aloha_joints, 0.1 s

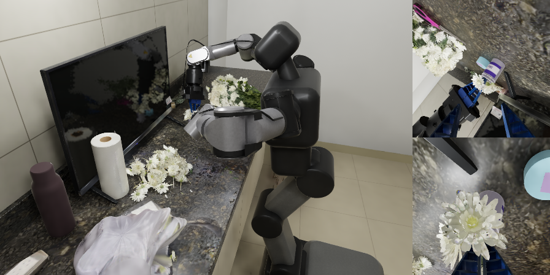R joints 64 -168 -56 -59 20 -71 131, 456 -133 77, -11 41 -91, -54 -79 -29, 1. L joints 102 125 102 -135 -46 -14 97, 340 47 135, 28 -82 -50, 59 56 -59, 44. Camera -63 1102 720, 30 -81 -50, -94 -34 0
[1.788, 2.181, 1.774, -2.351, -0.798, -0.239, 1.689, 0.43, 1.112, -2.932, -0.974, -1.033, 0.357, -1.245, 2.295, 0.01]

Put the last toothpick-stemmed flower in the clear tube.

[1.788, 2.181, 1.774, -2.351, -0.798, -0.239, 1.689, 0.45, 1.124, -2.940, -0.977, -1.023, 0.355, -1.239, 2.288, 0.00]
